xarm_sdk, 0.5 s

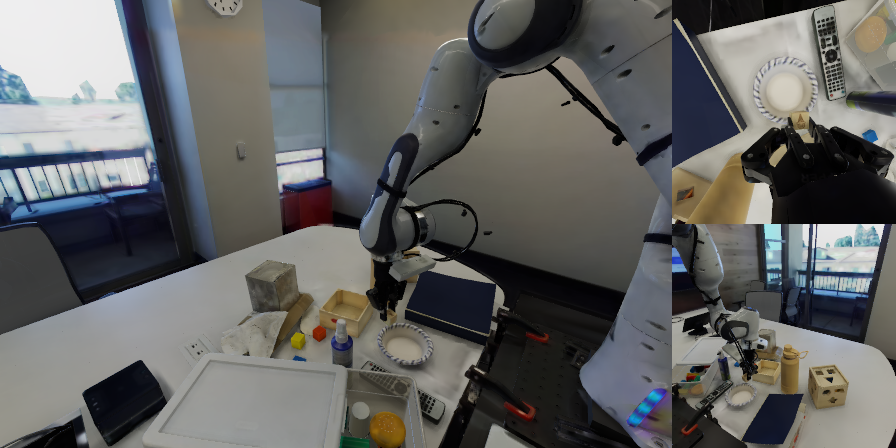R 467 -48 102, -13 9 -99, 26 96 5, 31. Camera 163 539 625, 60 -72 -36, -77 -63 -2
arm.set_servo_cartesian([467.2, -47.9, 101.9, 176.9, -8.4, 165.3])
arm.set_gripper_position(298)

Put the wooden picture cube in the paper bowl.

arm.set_servo_cartesian([404.4, -42.6, 77.8, 176.9, -8.1, 165.3])
arm.set_gripper_position(3)
